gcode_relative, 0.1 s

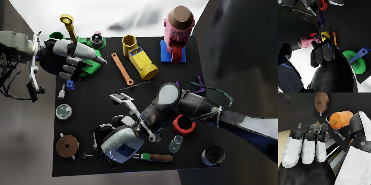R 344 80 70, 18 20 -96, 80 -61 2, 62, tips 40 109 64, 43 22 71, 24 70 -1, 38 69 -17, 50 68 -32. L 499 93 220, 0 -97 23, 24 -23 -94, 61, tips 21 -110 79, 20 -22 80, 20 -72 15, 37 -71 4, 53 -69 -8. Camera 150 -3 854, 37 -2 -93, -3 -100 0

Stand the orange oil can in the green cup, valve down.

T1 G91 G1 X-0.4 Y1.3 Z-2.2 A0.0 B0.3 C0.4 S53.4
T2 G91 G1 X0.0 Y0.0 Z0.0 A0.0 B0.0 C0.0 S68.1
